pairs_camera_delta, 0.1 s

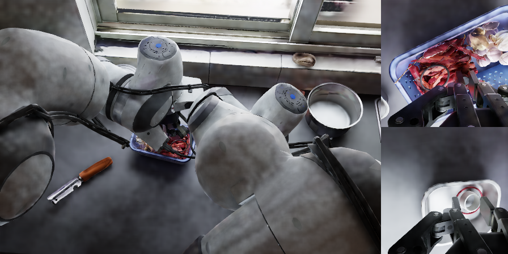R 91 95 1022, -26 44 86, -95 -26 -15, 32. L -60 20 1037, 0 49 87, -76 -56 32, 12. Camera 966, 0 -49 -87

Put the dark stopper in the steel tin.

R: position x=+0 y=+1 z=-2 rotation rx=+0.0 ry=-0.2 rz=+0.2 grip=+8 | L: position x=+0 y=+0 z=+0 rotation rx=+0.1 ry=-0.1 rz=+0.0 grip=-12
